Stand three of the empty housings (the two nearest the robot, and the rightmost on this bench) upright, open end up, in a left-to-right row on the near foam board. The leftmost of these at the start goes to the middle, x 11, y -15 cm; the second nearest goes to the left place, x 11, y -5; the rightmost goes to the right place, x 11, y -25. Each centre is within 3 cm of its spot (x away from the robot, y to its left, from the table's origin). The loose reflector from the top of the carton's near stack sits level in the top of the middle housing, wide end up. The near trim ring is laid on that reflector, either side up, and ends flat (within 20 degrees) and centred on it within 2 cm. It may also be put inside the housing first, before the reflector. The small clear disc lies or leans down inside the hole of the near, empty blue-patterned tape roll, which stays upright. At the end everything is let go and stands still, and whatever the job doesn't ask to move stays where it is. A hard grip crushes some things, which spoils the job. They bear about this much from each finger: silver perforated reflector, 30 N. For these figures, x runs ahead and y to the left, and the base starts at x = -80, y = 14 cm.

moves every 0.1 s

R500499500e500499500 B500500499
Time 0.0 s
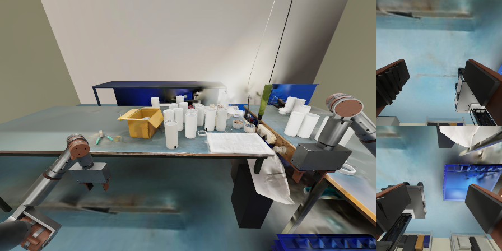C527 R617606337498600498600502499072e673579313 L388648359499600502600501500072e358626309 E500526

R499496499499496500500e499495501
R498491499499492500500e499490503
R497486498499490500500e498484504
R497482498499487500500e498479504
R497478498499485499500e498475503
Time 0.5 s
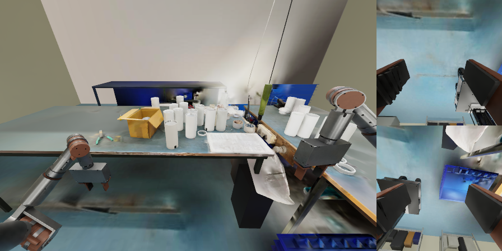C528 R616600337499600496598502517072e672571314 L388648359499600502600501500072e358626309 E500526

R498474497499484499500e498471503
R499471497499482499500e499468500
R501470496499481499500e500465497
R503467494499482499500e501463494
R504466493499482499500e502462491
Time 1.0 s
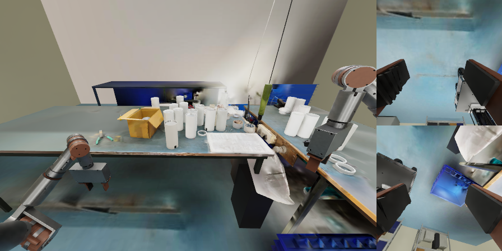C528 R616584335502600494587501550072e672554312 L388648359499600502600501500072e358626309 E500526

R506466493500483499500e503462487
R508465491500484499500e504462484
R509465490501485500500e505464480
R511467490501486500500e506466478
R512468489501487501500e506469476
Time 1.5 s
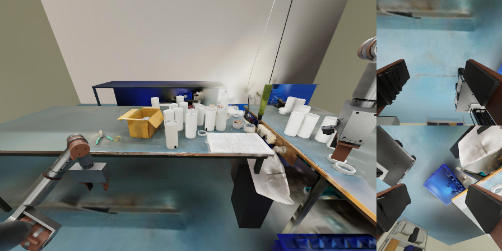C528 R621566330504600496567501574072e674535303 L388648359499600502600501500072e358626309 E500526

R512470488501489501500e506472474
R512472489501491501500e506475474
R512475489502492502500e506479475
R512478489502493502500e506484476
R510482490501494502500e505487479
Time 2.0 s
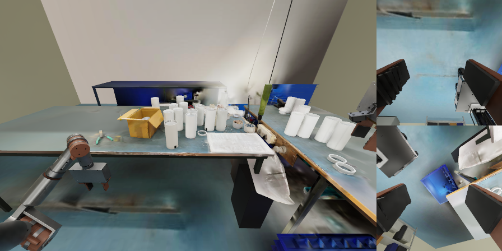C528 R627553325501600499554501584072e677524291 L388648359499600502600501500072e358626309 E500526

R508485492501495502500e504489482
R507490494501497501500e503493487
R504495496e502497493
R501498498e501499497
hold
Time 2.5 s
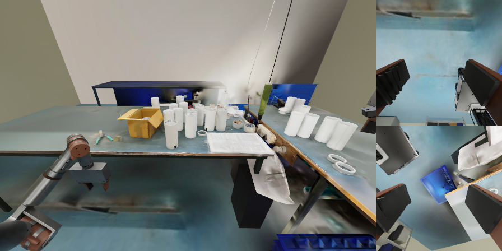C528 R629549323500600500551500586072e678521286 L388648359499600502600501500072e358626309 E500526

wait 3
B505502503
B509504506
B514506509
B516508511
B517509512
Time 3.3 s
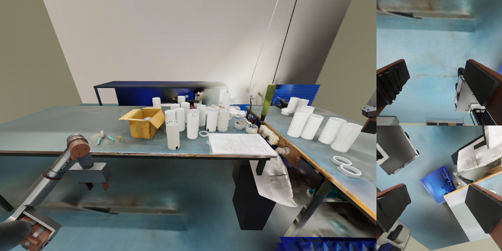C527 R626549323500600500550500586072e675520286 L385648361499600502600501500072e355625310 E500526

B517509513
B518509513
B518509513
B518509513
B518509513
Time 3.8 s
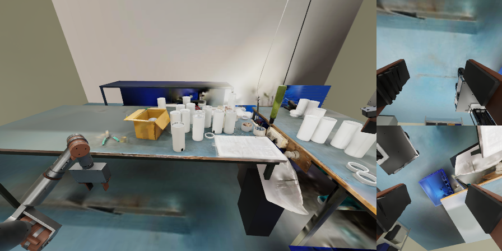C527 R627550323500600500551500586072e676522286 L387649362499600502600501499072e356626311 E500526

B517509513
B517509513
B517509513
B518509513
B518509513
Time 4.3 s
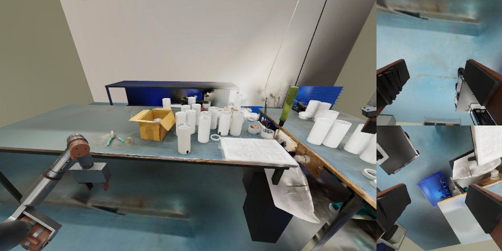C527 R627549325500600500550500587072e677520289 L386648360499600502600501501072e357625309 E500526

B518509513
B518509513
B518509513
B517509513
B517509513
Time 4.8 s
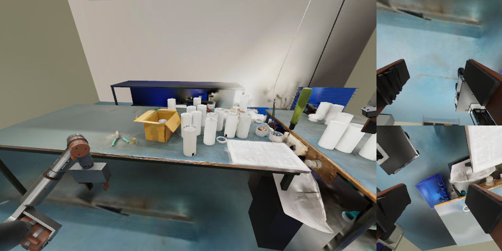C527 R626549323500600500550500586072e676521286 L386648359499600502600501500072e356625309 E500526

B517509513
B518509513
B518509513
B518509513
B518509513
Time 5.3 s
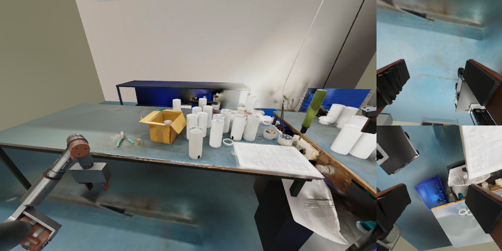C527 R625547324500600500550500587072e674519287 L384646360499600502600501500072e354623310 E500526

B518509513
B518509513
B517509513
B517509513
B517509513
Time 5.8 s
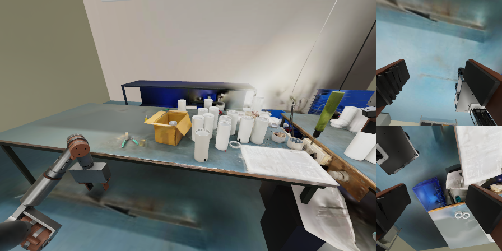C527 R627548324500600500550500587072e677519288 L386647360499600502600501500072e357624310 E500526

B518509513
B518509513
B518509513
B518509513
B518509513
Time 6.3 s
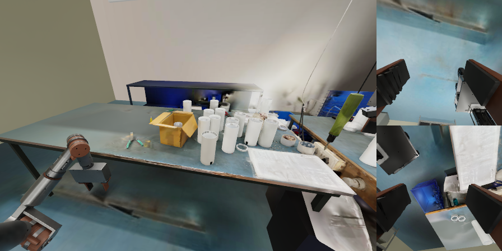C527 R628546325500600500550500587072e678518288 L387645360499600502600501500072e358623310 E500526

B518509513
B518509513
B518509513
B517509513
B517509513
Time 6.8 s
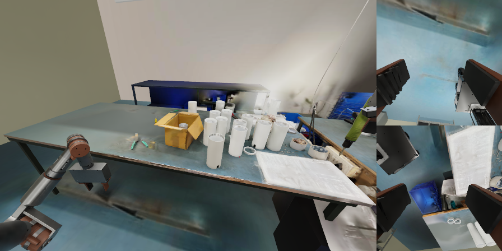C527 R632547321500600500550500586072e682519284 L392646358499600502600501500072e362624308 E500526

B517509513
B518509513
B518509513
B518509513
B518509513
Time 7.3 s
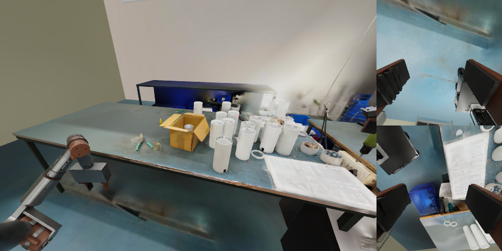C527 R629548327500600500550500587072e679519291 L388647362499600502600501500072e358624312 E500526

B518509513
B518509513
B518509513
B518509513
B518508513
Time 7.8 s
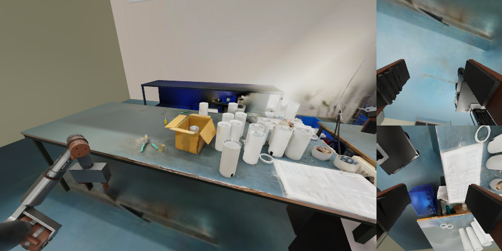C526 R625545328500600500550500587072e675517292 L385644364499600502600501500072e355621314 E500526

B518508513
B518508513
B518509513
B518509513
B518509513
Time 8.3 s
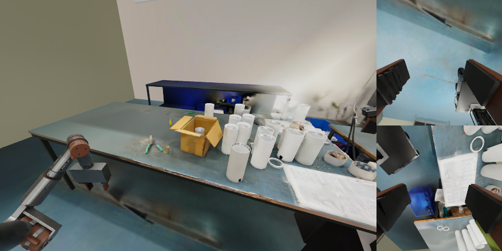C526 R627547325500600500550500587072e677519289 L387646361499600502600501500072e357624310 E500526

B518509513
B518509513
B518509513
B518509513
B518509513
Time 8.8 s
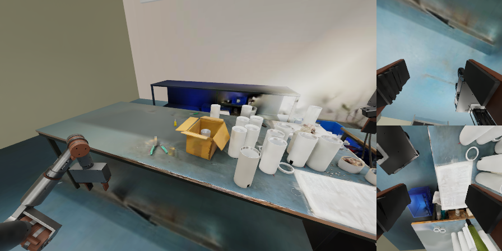C527 R626549324500600500550500587072e676520287 L385648360499600502600501500072e355625310 E500526

B518509513
B518509513
B517509513
B517508513
B517508514
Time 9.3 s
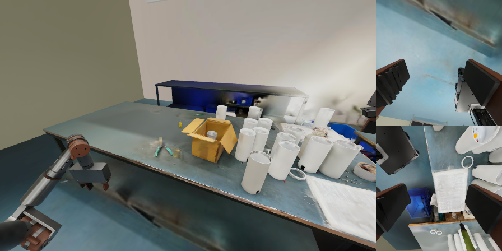C527 R625547324500600500550500587072e675518287 L385646360499600502600501500072e355623310 E500526

B518508513
B518509513
B518509513
B518509513
B518509513
